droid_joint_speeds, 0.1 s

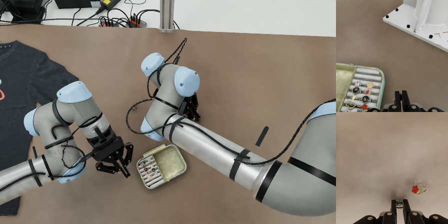R joints 38 -17 35 -106 106 -19, 555 -152 15, -21 -56 -80, 93 -36 0, 13. L joints -37 -125 -77 -126 -155 65, 323 90 86, -57 -43 -70, -61 79 0, 7. Camera 211 -28 844, 40 -1 -92, 3 -100 3

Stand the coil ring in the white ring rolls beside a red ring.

[0.02, -0.09, 0.29, -0.19, 0.03, -0.02, 1.00, 0.00, 0.00, 0.00, 0.00, 0.00, 0.00, 1.00]
